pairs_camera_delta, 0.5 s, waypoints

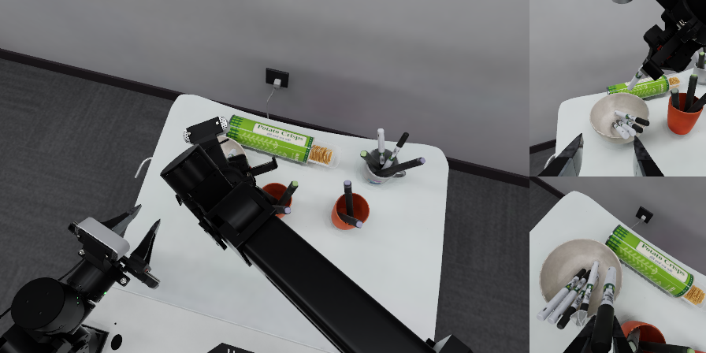R -64 -18 614, -4 -36 93, 95 -32 -8, 12. L -202 71 576, 51 -73 45, 84 53 -9, 39. Camera 780, 0 -33 -94

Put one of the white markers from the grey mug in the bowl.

R: position x=-19 y=-1 z=+15 rotation rx=+1.1 ry=+0.3 rz=+1.3 grip=-12 | L: rotation rx=+0.0 ry=+0.1 rz=+0.0 grip=+1
